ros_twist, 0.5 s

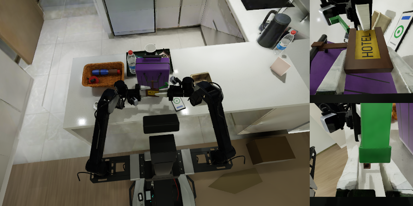R 401 -24 148, 20 97 -14, 89 -24 -39, 29. L 412 29 144, -6 -100 1, -40 2 -92, 58. Camera -141 27 1065, 46 -3 -89, -10 -100 -2

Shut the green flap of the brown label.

right_twist: {linear: {x: -0.008, y: -0.111, z: 0.048}, angular: {x: -0.05, y: -0.01, z: 0.03}}
right_gripper: {position: 0.030}
left_twist: {linear: {x: 0.000, y: 0.000, z: 0.000}, angular: {x: 0.00, y: 0.00, z: 0.00}}
left_gripper: {position: 0.017}
